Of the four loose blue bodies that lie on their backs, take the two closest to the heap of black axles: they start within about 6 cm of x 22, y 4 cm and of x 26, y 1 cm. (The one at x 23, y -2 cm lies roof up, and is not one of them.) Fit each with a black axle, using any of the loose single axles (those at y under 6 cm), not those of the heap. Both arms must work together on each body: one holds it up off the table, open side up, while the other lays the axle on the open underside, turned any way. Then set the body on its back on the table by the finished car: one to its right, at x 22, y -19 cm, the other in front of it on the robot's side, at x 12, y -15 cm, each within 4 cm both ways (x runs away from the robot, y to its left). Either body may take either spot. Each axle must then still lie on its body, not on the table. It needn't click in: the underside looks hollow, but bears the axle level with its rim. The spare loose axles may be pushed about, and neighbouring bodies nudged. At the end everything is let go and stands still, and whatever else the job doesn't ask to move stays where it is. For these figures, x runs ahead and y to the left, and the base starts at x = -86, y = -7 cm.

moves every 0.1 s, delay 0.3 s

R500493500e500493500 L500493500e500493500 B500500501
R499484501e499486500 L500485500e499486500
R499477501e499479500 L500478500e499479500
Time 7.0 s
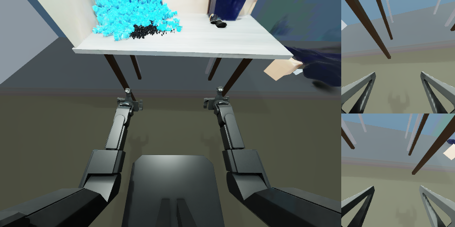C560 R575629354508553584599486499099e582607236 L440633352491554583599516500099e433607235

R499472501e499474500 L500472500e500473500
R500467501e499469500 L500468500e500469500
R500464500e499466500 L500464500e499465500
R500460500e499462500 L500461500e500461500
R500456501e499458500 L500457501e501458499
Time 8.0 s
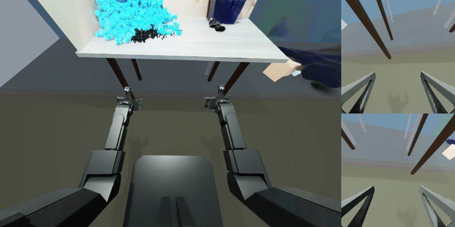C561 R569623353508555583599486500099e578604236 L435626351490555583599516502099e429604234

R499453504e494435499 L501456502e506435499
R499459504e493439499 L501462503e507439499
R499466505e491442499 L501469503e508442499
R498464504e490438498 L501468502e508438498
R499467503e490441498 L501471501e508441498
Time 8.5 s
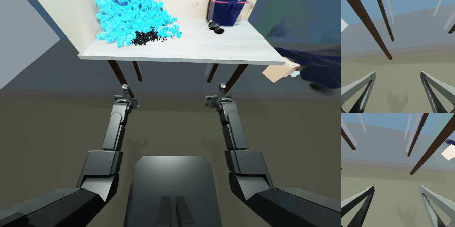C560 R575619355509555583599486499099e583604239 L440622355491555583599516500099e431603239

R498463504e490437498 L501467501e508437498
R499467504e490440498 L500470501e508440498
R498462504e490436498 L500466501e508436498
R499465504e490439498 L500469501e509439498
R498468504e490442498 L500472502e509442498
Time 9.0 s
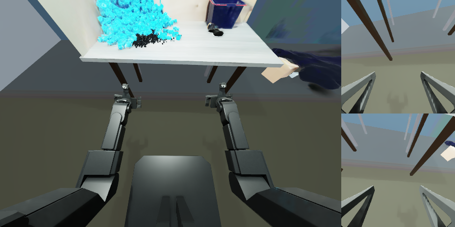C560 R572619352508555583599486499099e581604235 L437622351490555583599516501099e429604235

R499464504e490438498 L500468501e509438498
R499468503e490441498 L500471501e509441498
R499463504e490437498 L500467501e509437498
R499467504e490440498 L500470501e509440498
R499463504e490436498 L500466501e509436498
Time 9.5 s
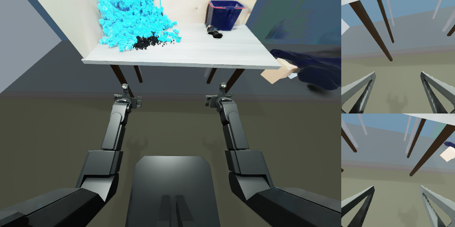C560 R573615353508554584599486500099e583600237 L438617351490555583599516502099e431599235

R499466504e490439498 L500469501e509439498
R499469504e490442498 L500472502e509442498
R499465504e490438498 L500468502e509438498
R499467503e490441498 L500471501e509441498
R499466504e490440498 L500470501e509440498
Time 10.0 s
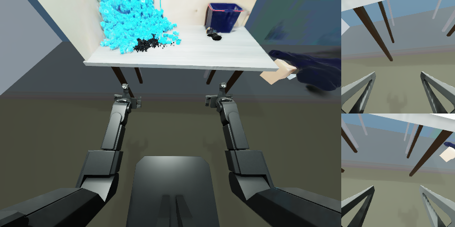C561 R572620353509554584599486499099e580605237 L437623353491554583599516500099e428605236

R499470504e490443498 L500474501e509443498
R499472504e490446498 L500476501e509446498
R499476503e491449498 L500480500e509449498
R499478502e492452499 L499482500e508452498
R499479502e492455498 L499483499e507455498
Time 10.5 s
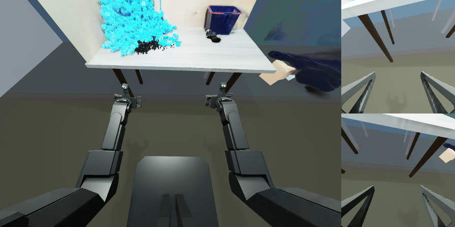C562 R569626351508553584599486500099e578611234 L434628350491554584599516501099e426610234

R499480501e492458498 L500483499e507458498
R498481501e492461499 L501483499e507461499
R498481500e492464499 L502483499e507464499
R499481500e493467499 L503484499e507467499
R500481500e494469499 L501484499e506470499
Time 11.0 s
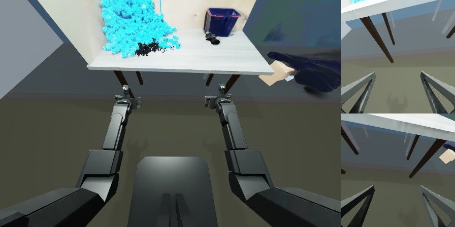C560 R571625353508553585599486500099e580607236 L436627353490553584599517501099e428606236

R500481500e495472499 L500484499e505472499
R499481500e495475500 L499483498e503475499
R499481500e496478500 L500483498e503477499
R499482500e497480500 L500484498e502480499
R500483500e497483500 L500487498e502483499
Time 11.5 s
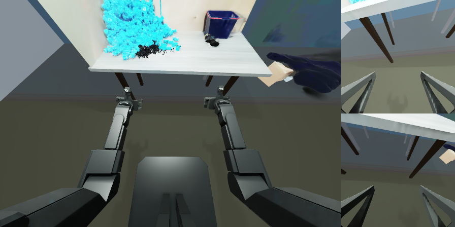C560 R574625354508553585599486500099e581604236 L439628353491554584599517500099e431604235

R500486500e497486500 L500490498e502486499
R500489500e497489500 L500492498e502489499
R499492500 L500495498
R499494501 L501497499
R499496501
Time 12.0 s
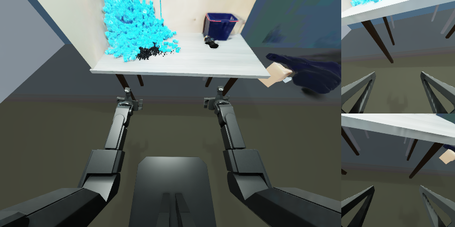C561 R577625350507553584599486500099e585604232 L442628348490554584599517501099e435603231

R499496501
R499496501
R499496500
R500497500
R500497500
R500497501
R500497501 L499498500
R500497500 L499498500
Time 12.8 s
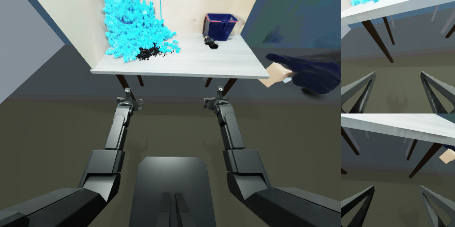C561 R576625350507554584599487500099e584604232 L442629348490554583599517501099e434603231

R500498500 L499498500
R500497500 L499498500
R500497500 L499498500
R500497500
R500497501
R500497501
R486488500499495500495 L507483498497508500495
R473478500496489500495 L514467497494516500495
R459464501496483500490 L513443497494523501490
R450454503497479500490 L515433497493528502490
R451448505498478500490 L517425500495530503490
R450451504497477500490 L520430498494530502490
R449453503497478500490 L515443499494525502490
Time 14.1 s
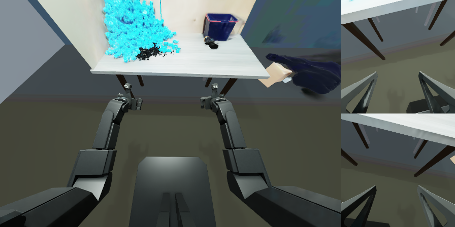C561 R561618347489563577597488523085e585603237 L450615343518568571594508468085e425599235

R448454502496478500490 L512454499495522502490
R447457501496478500490 L509468499495517502490
R448459502496479500490 L504478501496511503490e469464524
R453465501496481501490 L502489501496507501490e469466515
R460471503496484500491e499477541 L493497501498504505490
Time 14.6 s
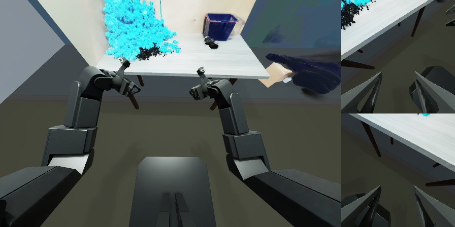C561 R536598347462571559580493560065e586598254 L460587340547574548570501429065e410586251

R472482502496488500495e507477533 L498500501498501502490
R482487502498491498500 L500502501498501501490e485481504
R494495502497495498500 L500501502499501500494e482478504
R494497502498497499500e514484514 L491502501499500504500
R497498502e514487510 L495500502
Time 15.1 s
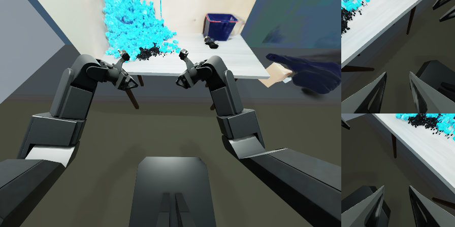C561 R516584346447573542561499579053e583590271 L464583339552574542564498423045e402577256

R505500502500499497500 Le495492502
R503499501 Le495492502
R501499501 L496500501
R501499501 L496500501
R501499501 L497500501
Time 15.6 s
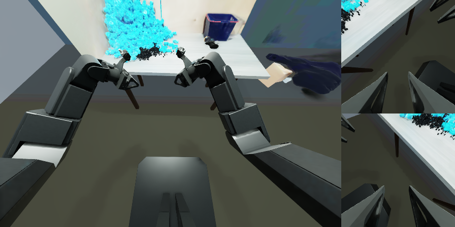C561 R515584346446574540559500580053e586587275 L462584340551576542564499423044e399573257

R501499501 L497500501
R501498501 L498499501
R502499501
R502499502
R502499502
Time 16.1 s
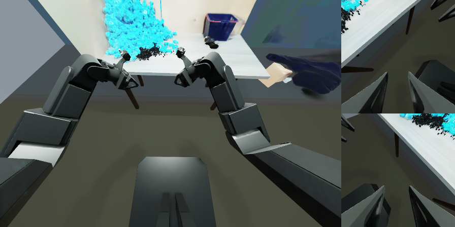C561 R514584346446574539559500581053e586586275 L462584340550576541564500423044e398572257

R502499502
R502498502
R502498502
R502498501 B505501500
R502499501 B510501500
R502499501 B515501500
R502499501 B519502500
R502499501 B520502500
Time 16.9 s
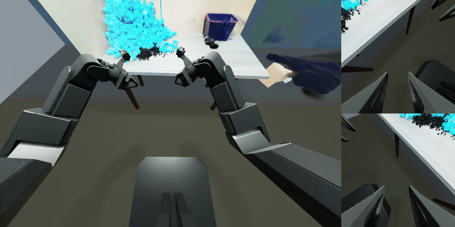C561 R515583346446574539559500581053e586586276 L461584340550576541564500423044e398572258

B520502500
B520502500
B520502500
B520502500
B520502500
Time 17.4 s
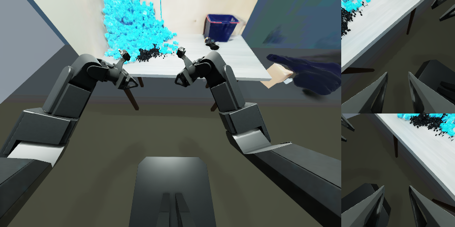C560 R507589349446575540560500580053e578592277 L454589343550576541564500423044e389578260

B520502500
B520503500
B520503500
B520503500
B520502500
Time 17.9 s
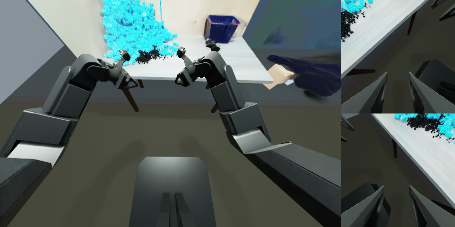C561 R511583345447575540560500580053e582586273 L457583339550576541563500423044e393572257

B520502500
B520502500
B520502500
B520502500
B520502500
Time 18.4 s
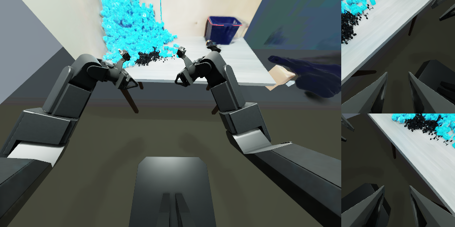C561 R513588348446575540560500580053e584590277 L459588342550576541564500423044e396576260

B520502500
B520503500
B520503500
B520503500
B520502500
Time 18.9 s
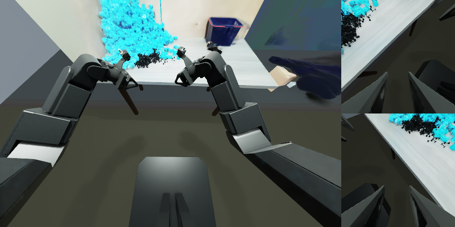C560 R511586353447575540560500580053e581589281 L457586347550576541563500423044e392575265

B520502500
B520502500
B520502500
B520502500
B520502500
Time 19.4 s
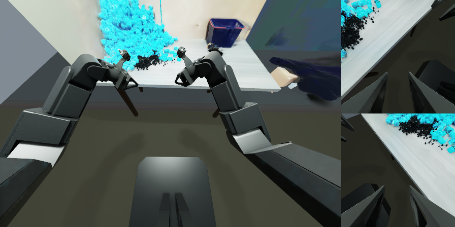C561 R510586350446575540560500580053e581588279 L456586344550576541564500423044e393574262

B519502500
B519503500
B519503500
B520503500
B520502500
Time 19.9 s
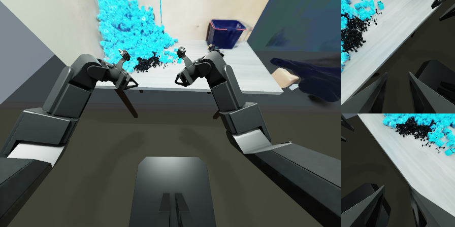C560 R510585349446575540560500580053e580588278 L456585343550576541564500423044e392574261

B520502500
B520502500
B520502500
B520502500
B520502500
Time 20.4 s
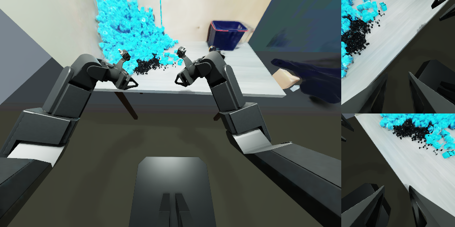C560 R513586350446575540560500580053e584589279 L459586344550576541564500423044e395575262

B520503500
B520503500
B520503500
B520502500
B520502500
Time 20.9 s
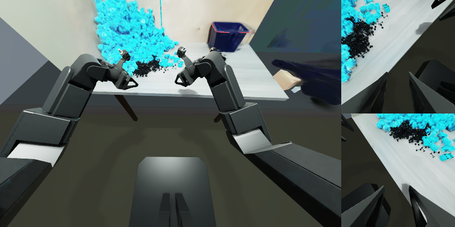C560 R511588349446575539559500580053e582591278 L457589343550576541564500423044e394577260

B520502500
B520502500
B520502500
B520502500
B520502500
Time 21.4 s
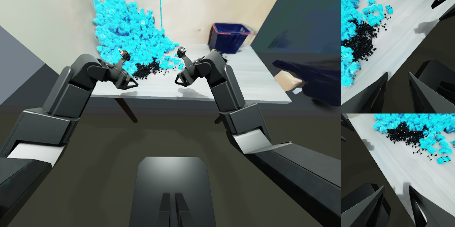C561 R511586350446575539559500580053e582589279 L457586344550576541564500423044e394575261

B520503500
B520503500
B520503500
B520502500
B520502500
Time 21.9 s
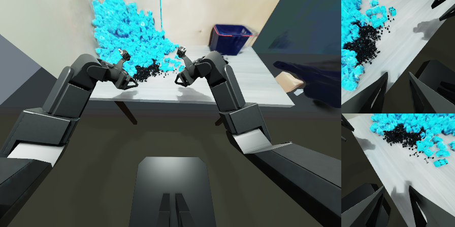C560 R513588351446575540560500580053e584590280 L459588345550576541564500423044e395576262

B520502500
B520502500
B520502500
B520502500
B520502500
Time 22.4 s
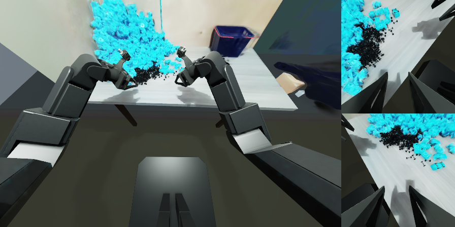C560 R510583353446575539559500580053e582586282 L456583346550576541564500423044e393572263

B520503500
B520503500
B520503500
B520502500
B520502500
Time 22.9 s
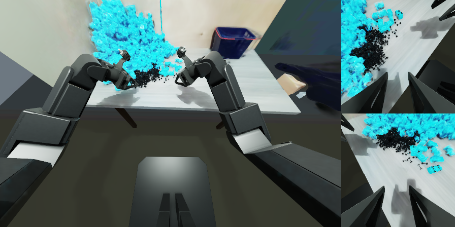C561 R510585346446575540560500580053e581588274 L456585340550576541564500423044e392574257

B520502500
B520502500
B520502500
B520502500
B519502500
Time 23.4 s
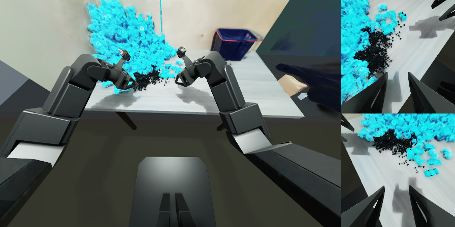C561 R511586351446575540560500580053e583589279 L458586344550576541564500423044e394575262

B519503500
B519503500
B520503500
B520502500
B520502500
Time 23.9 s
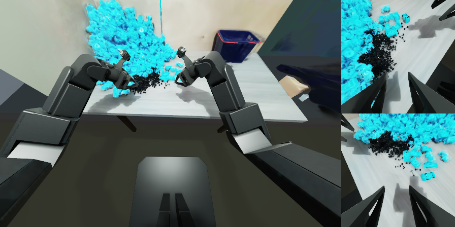C560 R510586351446575540560500580053e581588280 L456586345550576541564500423044e392574262

B520502500
B520502500
B520502500
B520502500
B520503500
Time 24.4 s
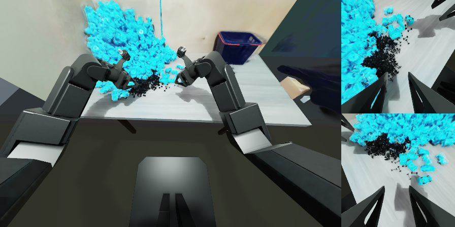C561 R509586348446575540560500580053e580589276 L455587342550576541564500423044e391575260

B520503500
B520503500
B520502500
B515502500
B510501500
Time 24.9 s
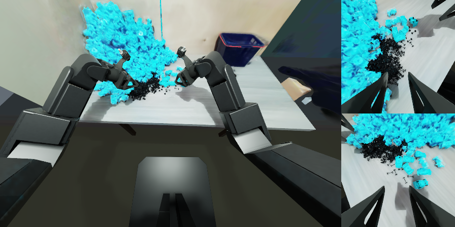C561 R512586349446575540560500580053e583589278 L458587343550576541564500423044e394575260

B505501500
hold
hold
hold
R489509505500499500500
